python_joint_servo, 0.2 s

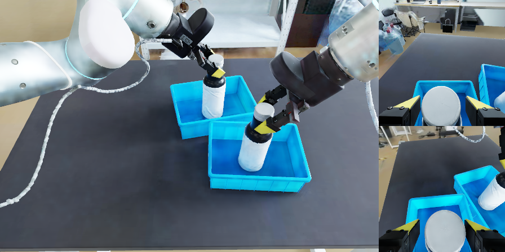R joints 31 -27 -11 123 -14 59 -47, 562 -120 177, 9 56 -82, 98 -17 -1, 58. L joints 7 -60 -18 76 24 48 63, 745 -34 181, 13 -70 -70, -98 -17 0, 58. Camera 176 31 589, 66 1 -75, -1 -100 -2
right.servo_j([0.537, -0.469, -0.184, 2.142, -0.237, 1.036, -0.827])
right.gripper.move(0.058)
left.servo_j([0.126, -1.048, -0.321, 1.323, 0.417, 0.846, 1.105])
left.gripper.move(0.058)

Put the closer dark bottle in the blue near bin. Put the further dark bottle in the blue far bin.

right.servo_j([0.542, -0.421, -0.180, 2.140, -0.237, 0.986, -0.827])
right.gripper.move(0.085)
left.servo_j([0.138, -1.006, -0.328, 1.353, 0.410, 0.833, 1.110])
left.gripper.move(0.085)
